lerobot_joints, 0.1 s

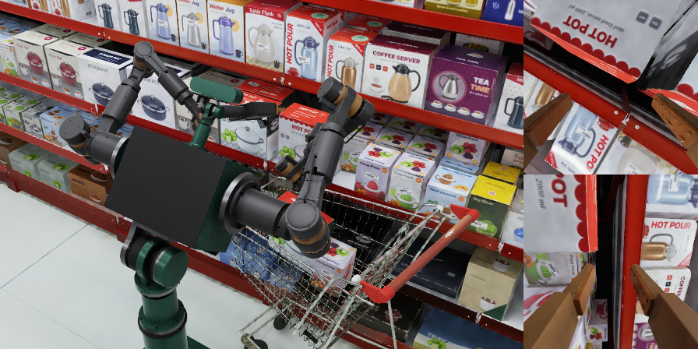R joints 68 101 -43 -110 15 91 51, 695 -155 260, 97 22 6, -6 0 100, 30. L joints -72 83 29 -116 -31 69 31, 695 56 272, 91 -28 -32, 11 87 -48, 72. Base. Head 0 30. Camera -828 -906 1237, 69 46 -56, 55 -83 0
{"right_j1.pos": 68.4, "right_j2.pos": 100.9, "right_j3.pos": -43.1, "right_j4.pos": -110.3, "right_j5.pos": 15.3, "right_j6.pos": 91.1, "right_j7.pos": 51.1, "right_grip.pos": 42, "left_j1.pos": -71.5, "left_j2.pos": 82.8, "left_j3.pos": 28.9, "left_j4.pos": -115.8, "left_j5.pos": -30.7, "left_j6.pos": 69.1, "left_j7.pos": 30.8, "left_grip.pos": 100, "forward.pos": 0.0, "left.pos": 0.0, "turn_left.pos": 0.0, "pan.pos": 0.0, "tilt.pos": 29.9}

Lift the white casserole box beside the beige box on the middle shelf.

{"right_j1.pos": 68.4, "right_j2.pos": 100.9, "right_j3.pos": -43.1, "right_j4.pos": -110.3, "right_j5.pos": 15.3, "right_j6.pos": 91.1, "right_j7.pos": 51.1, "right_grip.pos": 41, "left_j1.pos": -64.6, "left_j2.pos": 81.3, "left_j3.pos": 28.5, "left_j4.pos": -117.2, "left_j5.pos": -20.7, "left_j6.pos": 75.4, "left_j7.pos": 21.1, "left_grip.pos": 99, "forward.pos": 0.0, "left.pos": 0.0, "turn_left.pos": 0.0, "pan.pos": 0.0, "tilt.pos": 29.9}
